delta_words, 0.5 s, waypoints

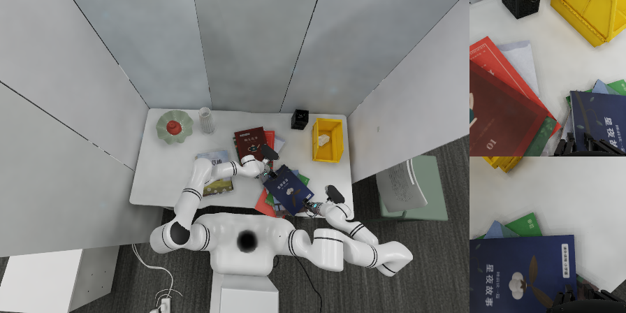R 370 1255 138, -10 98 20, 66 21 -72, 19. L 207 1249 311, 43 89 12, 66 -22 -71, 14. Camera 1310, 0 95 30, 100 0 0

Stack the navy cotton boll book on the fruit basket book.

R right 2 down 14 away 2 ccw 1 L right 2 down 12 near 2 tipaway 0 close 1
